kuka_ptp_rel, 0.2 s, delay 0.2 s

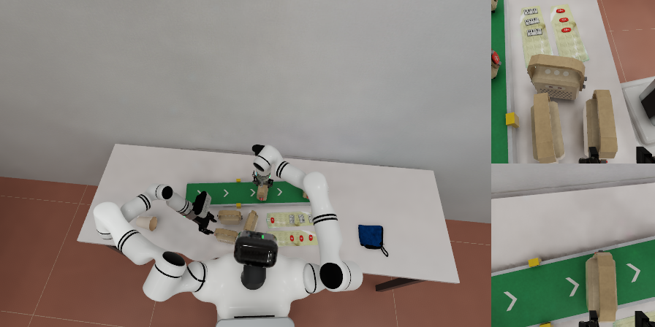R joints 97 94 -155 -46 97 72 64, 438 -47 209, 16 -4 -99, -19 -98 0, 45. L joints -39 -60 143 89 -115 -56 80, 255 180 166, -10 -47 -88, -98 18 2, 46. Camera -120 2 1398, 49 2 -87, 1 -100 -2

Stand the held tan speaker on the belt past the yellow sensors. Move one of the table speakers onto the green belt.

R: PTP_REL {A1 -0.51, A2 1.84, A3 -1.83, A4 0.41, A5 -2.74, A6 -2.75, A7 2.24}
R: GRIP(46.4)
L: PTP_REL {A1 1.11, A2 -3.75, A3 -0.09, A4 -2.66, A5 -0.51, A6 0.49, A7 2.55}
L: GRIP(46.3)
